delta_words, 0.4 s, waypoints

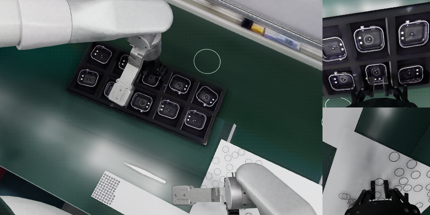R 166 940 41, 1 100 0, -5 0 100, 16. L -29 901 362, 0 100 0, -89 0 46, 17. Camera 953, 0 96 28, 100 0 0

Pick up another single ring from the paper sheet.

R left 1 up 18 near 1 tipaway 0 close 4 L left 52 up 12 cw 24 close 10
